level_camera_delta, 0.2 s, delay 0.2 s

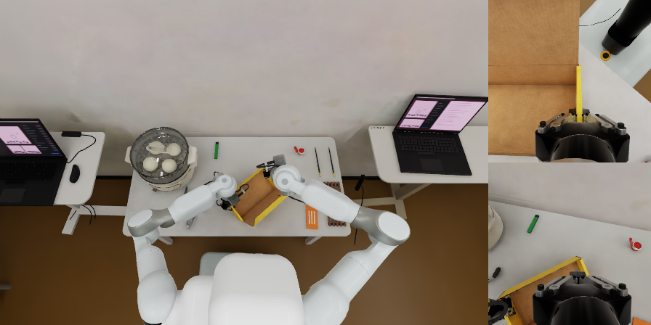R 115 1119 498, -13 86 49, 97 0 26, 0. L -57 1341 371, 10 99 -10, -75 1 -66, 9. Camera 1413, 0 90 43, 100 0 0

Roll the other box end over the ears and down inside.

R501501500500500500500 L523509479486474485491
